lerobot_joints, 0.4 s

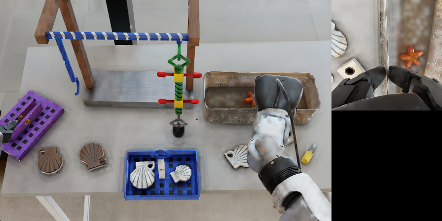R joints -49 -21 47 44 -39 41 -3, 436 -165 51, 17 0 -98, 98 2 17, 1, tips -17 96 119, -15 105 111, -53 60 56. L joints -38 53 -27 42 -36 43 25, 377 368 69, 57 -32 -76, 48 88 -1, 39, tips 4 58 128, 3 105 132, 42 40 58. Camera -3 -1 702, 55 5 -83, 6 -100 -2
{"right_j1.pos": -49.4, "right_j2.pos": -20.8, "right_j3.pos": 46.7, "right_j4.pos": 44.0, "right_j5.pos": -38.5, "right_j6.pos": 40.7, "right_j7.pos": -3.2, "right_grip.pos": 1, "right_thumb_x.pos": -16.7, "right_thumb_y.pos": 96.1, "right_thumb_z.pos": 118.8, "right_index_x.pos": -14.7, "right_index_y.pos": 105.0, "right_index_z.pos": 111.5, "right_middle_x.pos": -53.3, "right_middle_y.pos": 59.9, "right_middle_z.pos": 56.5, "left_j1.pos": -38.2, "left_j2.pos": 53.0, "left_j3.pos": -26.8, "left_j4.pos": 41.8, "left_j5.pos": -35.7, "left_j6.pos": 43.1, "left_j7.pos": 24.9, "left_grip.pos": 41, "left_thumb_x.pos": 3.6, "left_thumb_y.pos": 58.2, "left_thumb_z.pos": 128.5, "left_index_x.pos": 3.4, "left_index_y.pos": 105.1, "left_index_z.pos": 132.3, "left_middle_x.pos": 42.3, "left_middle_y.pos": 40.4, "left_middle_z.pos": 58.5}

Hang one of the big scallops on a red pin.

{"right_j1.pos": -48.9, "right_j2.pos": -21.0, "right_j3.pos": 46.4, "right_j4.pos": 43.5, "right_j5.pos": -38.7, "right_j6.pos": 40.3, "right_j7.pos": -2.9, "right_grip.pos": 63, "right_thumb_x.pos": -21.2, "right_thumb_y.pos": 77.2, "right_thumb_z.pos": 124.6, "right_index_x.pos": -19.6, "right_index_y.pos": 119.2, "right_index_z.pos": 116.5, "right_middle_x.pos": -53.3, "right_middle_y.pos": 59.9, "right_middle_z.pos": 56.4, "left_j1.pos": -38.2, "left_j2.pos": 53.0, "left_j3.pos": -26.8, "left_j4.pos": 41.8, "left_j5.pos": -35.7, "left_j6.pos": 43.1, "left_j7.pos": 24.9, "left_grip.pos": 48, "left_thumb_x.pos": 3.4, "left_thumb_y.pos": 59.0, "left_thumb_z.pos": 128.4, "left_index_x.pos": 3.3, "left_index_y.pos": 104.4, "left_index_z.pos": 132.2, "left_middle_x.pos": 42.3, "left_middle_y.pos": 40.4, "left_middle_z.pos": 58.4}
